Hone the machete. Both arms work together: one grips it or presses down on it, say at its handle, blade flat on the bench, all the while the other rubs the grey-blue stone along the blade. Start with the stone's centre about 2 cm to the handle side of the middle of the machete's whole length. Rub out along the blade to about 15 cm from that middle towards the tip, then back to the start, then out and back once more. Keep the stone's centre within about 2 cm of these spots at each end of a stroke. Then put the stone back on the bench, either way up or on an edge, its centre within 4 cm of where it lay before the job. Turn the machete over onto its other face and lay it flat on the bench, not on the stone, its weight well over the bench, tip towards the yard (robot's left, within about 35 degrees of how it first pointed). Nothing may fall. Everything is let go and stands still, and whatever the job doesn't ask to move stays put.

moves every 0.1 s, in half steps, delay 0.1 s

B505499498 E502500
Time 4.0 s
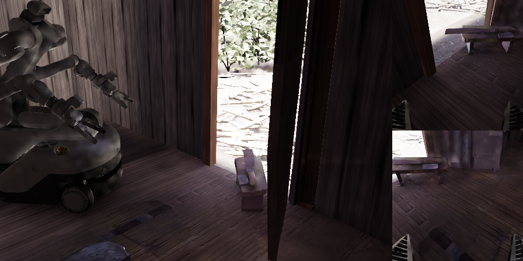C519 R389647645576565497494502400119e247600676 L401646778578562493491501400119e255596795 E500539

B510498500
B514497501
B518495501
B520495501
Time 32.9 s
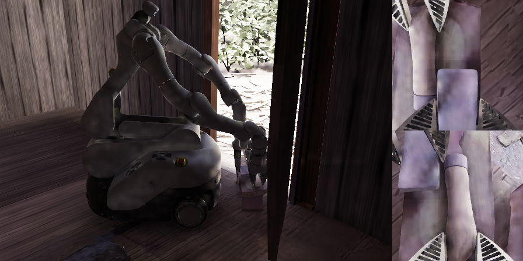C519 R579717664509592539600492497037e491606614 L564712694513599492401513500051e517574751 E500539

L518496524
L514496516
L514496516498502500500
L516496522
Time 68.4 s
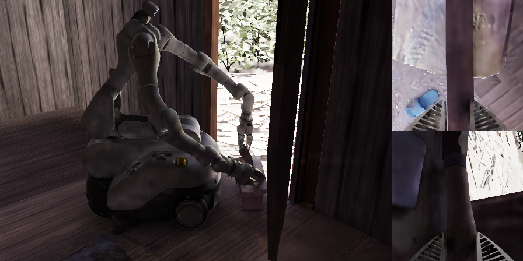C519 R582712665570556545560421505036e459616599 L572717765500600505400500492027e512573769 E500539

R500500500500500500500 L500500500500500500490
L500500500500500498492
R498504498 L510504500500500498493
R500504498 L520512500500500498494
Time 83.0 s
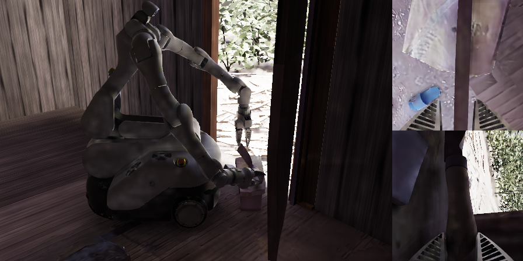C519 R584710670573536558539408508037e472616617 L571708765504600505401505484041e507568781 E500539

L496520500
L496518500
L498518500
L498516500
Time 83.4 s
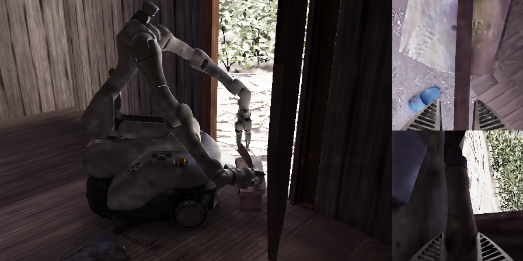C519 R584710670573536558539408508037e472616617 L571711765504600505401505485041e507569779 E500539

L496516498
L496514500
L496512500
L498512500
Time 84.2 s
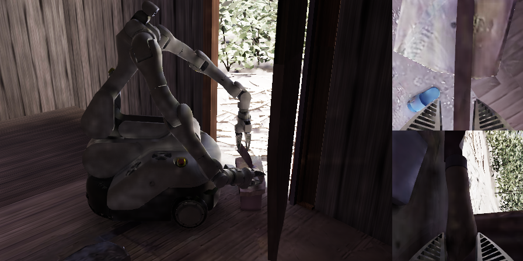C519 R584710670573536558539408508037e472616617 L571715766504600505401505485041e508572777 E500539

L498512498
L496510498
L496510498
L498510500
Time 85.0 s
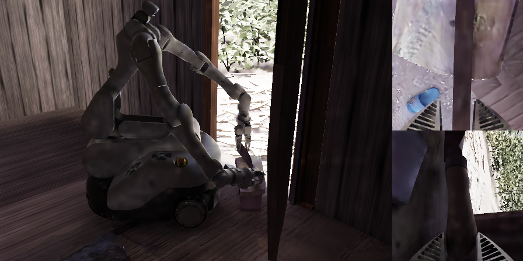C519 R584710670573536558539408508037e472616617 L571717766504600505401505485041e508573775 E500539

L498502498
L498502498
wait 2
R500500500500500500504 L494502498500502500490
L492502498500502500490
L492502504
R500502498500500502490 L492500506502500500492
R500504498 L490500506502500500492
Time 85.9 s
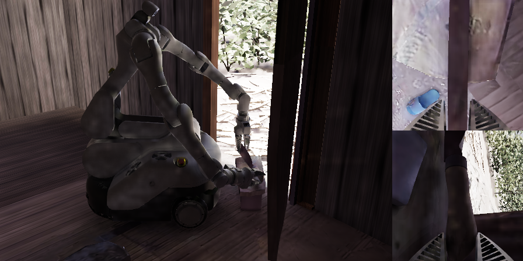C519 R584710670573536558539408507037e472616616 L570717765504600504401505486029e508573776 E500539

R500504498500500504504 L490502504
R502504498498500506507e496500482 L490500506502498500493
R502504496500500508500 L488500504502498500493
R494510496498500506500 L490500504500500502494
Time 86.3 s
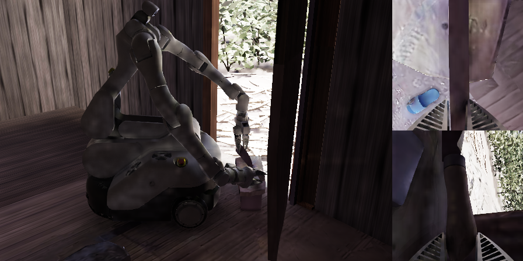C519 R585710670572538558542409507037e472616614 L568717764505600505401505486020e507573777 E500539

R494512496498500510514 L492500504500500502491
R494512496498500512500 L490498504500500500492
R496510494498500508496 L496498504
R496510494500500508494 L498496504
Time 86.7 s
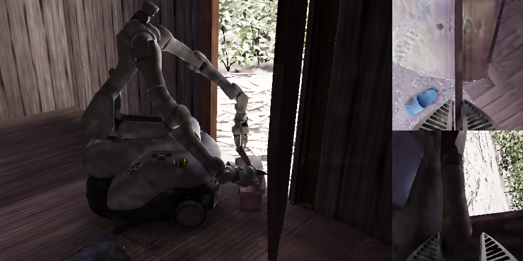C519 R585711670570542558547412507046e471616611 L567717764504600505401505486009e506573779 E500539

R498510494500500510500 L496496504
R500506494498498506500 L498496504502498500491
R502500496 L500496506502498500491
R500502496 L502496504
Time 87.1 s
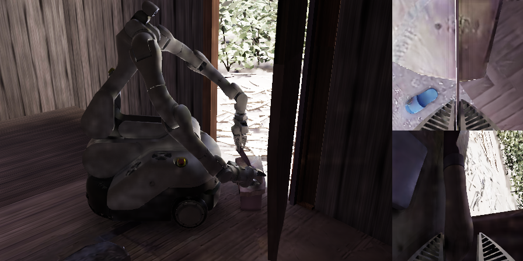C519 R584712670567545559551414507041e471616610 L566716764504600505401505486004e506572780 E500539

R500502496 L502498504
R500504494 L500498504
R500504494 L500498504
R500504496
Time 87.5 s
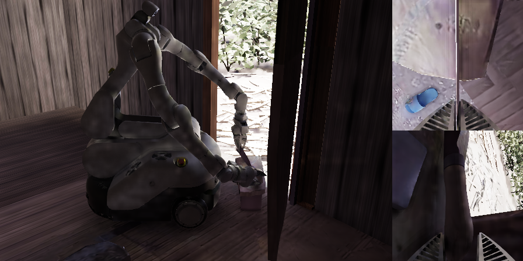C519 R584712670567545559551414508041e471616610 L566716764504600505401505486004e505572780 E500539

hold
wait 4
R494502502500502512500 L506494500500504486497
R488502504500504522500 L512486498502506470497
R482500506502504524505 L508490500504506464497
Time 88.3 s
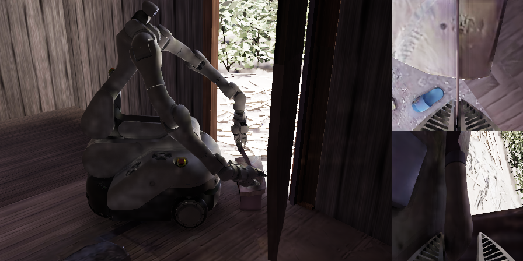C519 R585712670565549558556417508041e470615608 L568715764512599506402513488004e503572783 E500539

R484504506500504526505 L506496504504506464497
R488506506500504526500 L508498504504506464497
R490504506500504524500 L508500502502506464497
R490504504500504526500 L508504500502506464497
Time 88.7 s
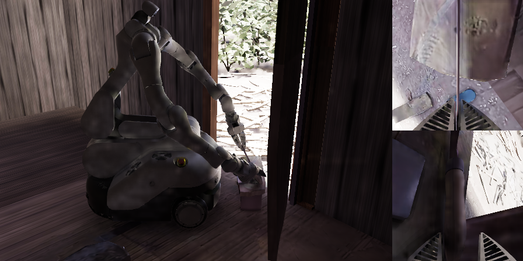C519 R583713671557560556570429506044e468615603 L572713764539592507408539493004e493574792 E500539

R492502502500504526500 L506506500504506464497
R496500502500504524500 L506508500504506466497
R498498504500504520500 L506508500502504470497
R500496504502502514500 L502508500502504480497
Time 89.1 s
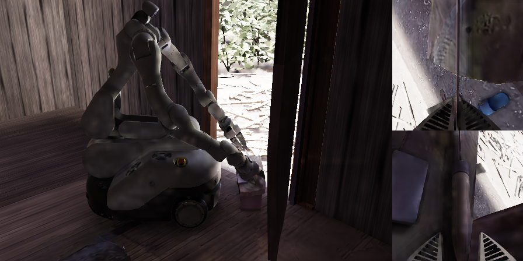C519 R581714670547570553582443503044e470614602 L575713765562578508421562498004e485580794 E500539

R500496508502502514500 L504506498502504480497
R498498506502502514500 L510504496502504478497
R500498506500502514500 L506508496500504480497
R500500506500502510500 L504506496500504486497
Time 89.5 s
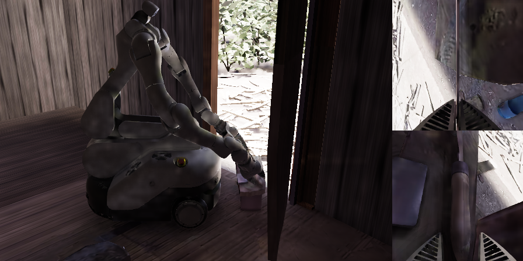C519 R581715671540575553587452502044e473613603 L576714765573568507432573501004e481586792 E500539

R502498506502502510500 L504506496500502486497
R496500504502502512500 L508504496500502484497
R500498504500502510500 L506504496500504484497
R498500506500502510500 L506504496502504484497
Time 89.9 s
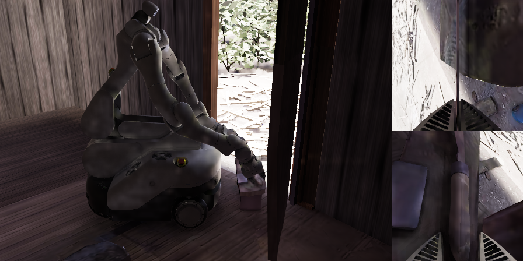C519 R581715671535578552591458501044e475613605 L578714765580559506440580503004e480591789 E500539

R500500506502502510500 L506504496502502486497
R500500504502502510500 L506504494500502486497
R500498506500500510500 L508504494500504486497
R498498506500502510500 L506504494500504486497
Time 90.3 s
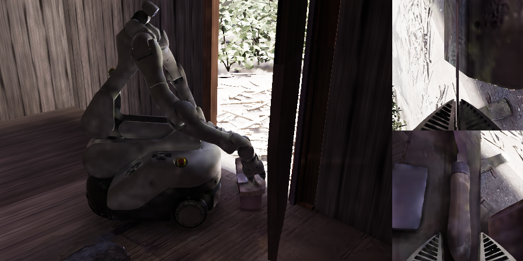C519 R580716671530580552594465499044e478612607 L579714765586551506449586505004e478595786 E500539

R498498506502502510500 L506504496500502484497e488532472
R498500506502502510500 L506504496500502484497
R500498506502500506500 L496510494500502492497
R500496506 L496506494
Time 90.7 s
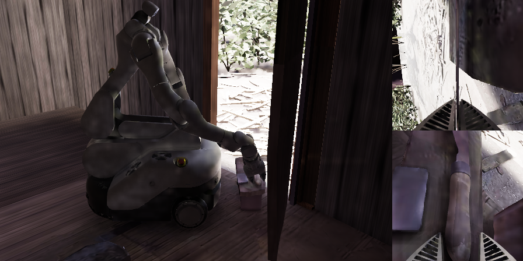C519 R580716671526582551596471498044e481611608 L581715765591541505458591507004e477601781 E500539

R498498506 L500500496
R498498508
R498498508
R498498506
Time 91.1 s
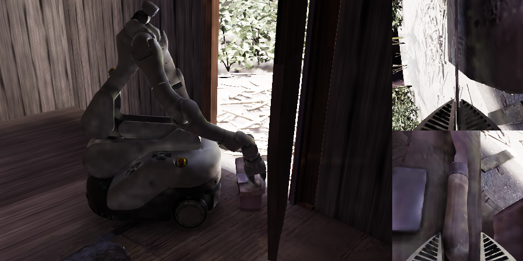C519 R581716671525582552596472498044e481611609 L581715765591541505459591507004e477601780 E500539

R498498504
hold
hold
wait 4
R500500500500500500513 L500500500500500500540
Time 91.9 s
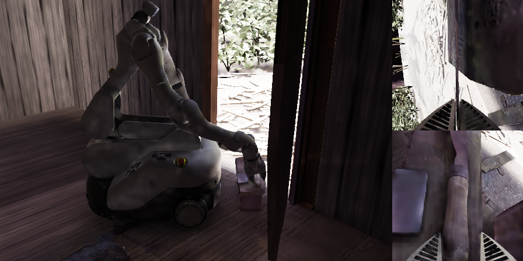C519 R580716672525582552596472498044e481611609 L581715765591541504459591507004e477601780 E500539

R500500500500500500513 L500500500500500500540
R500500500498500500508 L500500500500500500540
L500500500500500500536
R498504494 L500502500500500500526
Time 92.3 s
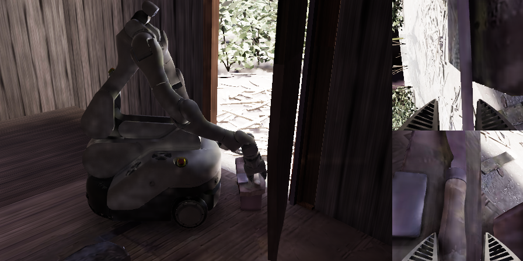C519 R580715672525581552596471498056e481611609 L581715765591541504459591507055e477601780 E500539

R498504494 L500502500500500502512
R500504496
R498504498
hold
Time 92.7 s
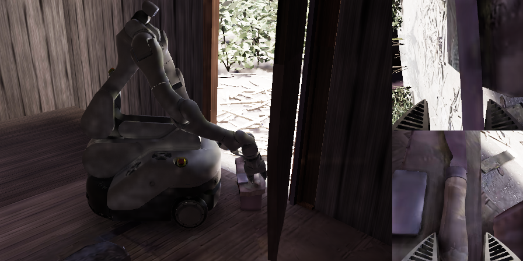C519 R580715672525582552596472498056e481611609 L581715764591541504459591506074e477601780 E500539

hold
R496494496 L490500508500500500507
R494486490 L478502512500500500507
R494482484 L470506516
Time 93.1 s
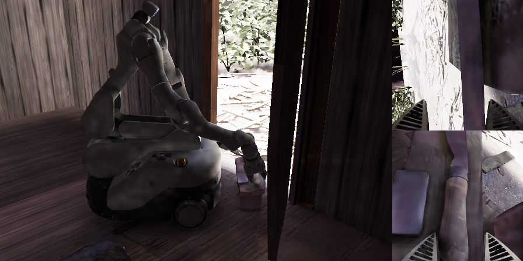C519 R580715671525582551596471499056e481611608 L580715765591541504459591507078e476601781 E500539

R496482484 L470508514
R496482486 L472508514
R496484488 L472508510
R496490492 L480506506
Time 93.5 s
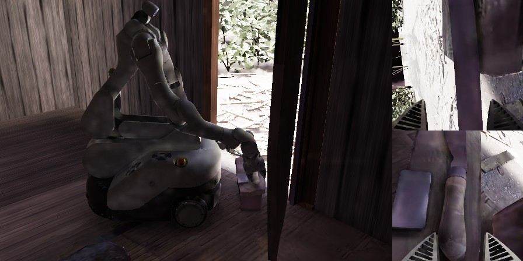C519 R579711669525582551596471499056e478611604 L575715768591541504459591507080e474600783 E500539

R496488492 L482496506
R496484490 L480486506
R496484486 L478482512
R496484486 L478480514
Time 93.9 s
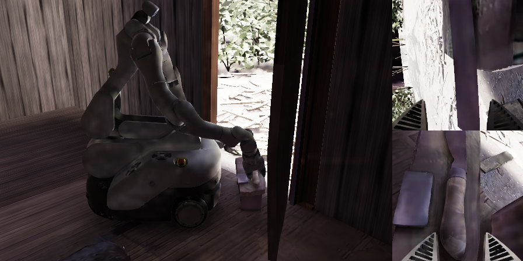C519 R578709667525582551596471499056e477610601 L572714769591541503459591507080e472599786 E500539

R496484488 L478480514
R496482488 L478482514
R496484490 L480484514
R498492492 L488492510
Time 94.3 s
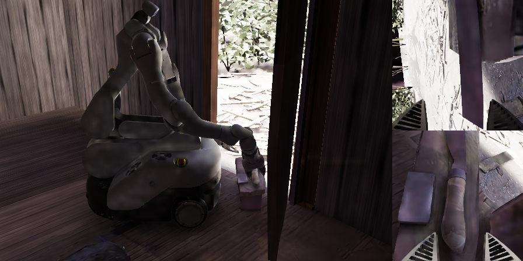C519 R577706665525582551596471499056e475610598 L568709771591541503459591507080e470595790 E500539

R500498496 L494500506
L498502502
hold
hold
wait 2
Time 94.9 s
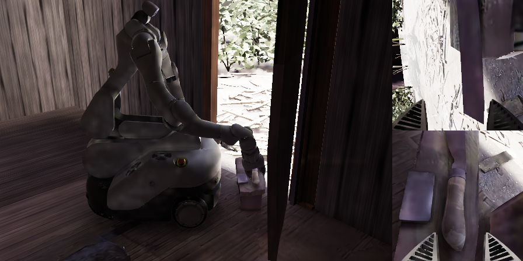C519 R577705665525582551596472499056e475610597 L567709772591541504459591507080e469594791 E500539

hold
hold
hold
hold
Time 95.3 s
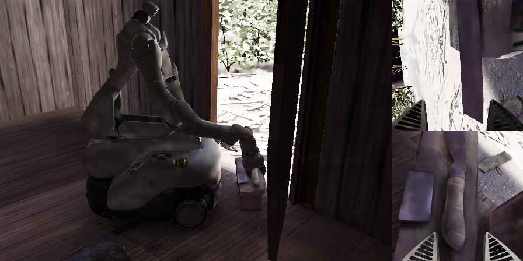C519 R577705664525582551596472498056e475610597 L567709772591541504459591507080e469594791 E500539

hold
hold
hold
hold
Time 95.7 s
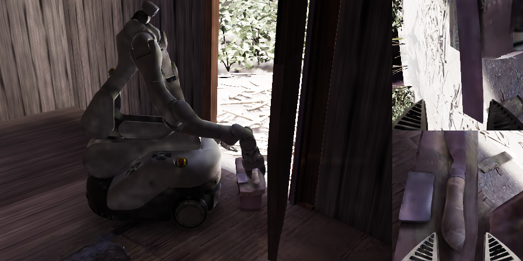C519 R577705664525582551596472498056e475610597 L567709772591541504459591507080e469594791 E500539

hold
hold
hold
hold
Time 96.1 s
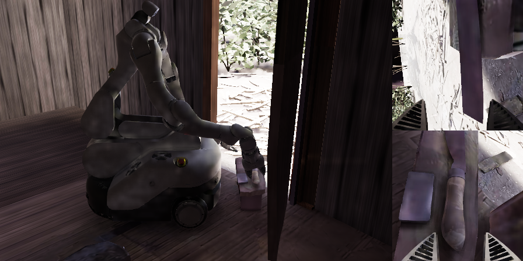C519 R577705664525582551596472498056e475610597 L567709772591541504459591507080e469594791 E500539

done
